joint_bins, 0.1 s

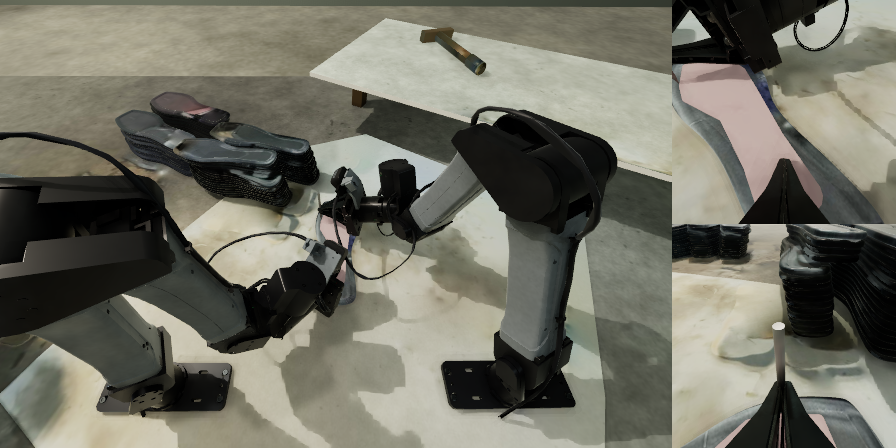R joints 27 118 45 48 -44 -19, 349 26 50, 27 91 -31, 96 -28 1, 4. L joints -66 98 15 51 -26 -17, 205 1 24, 71 -51 -47, -58 -82 2, 0. Camera -85 4 548, 62 -1 -79, -1 -100 0

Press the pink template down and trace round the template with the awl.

127 129 130 126 129 129 0 128 128 128 128 128 128 0
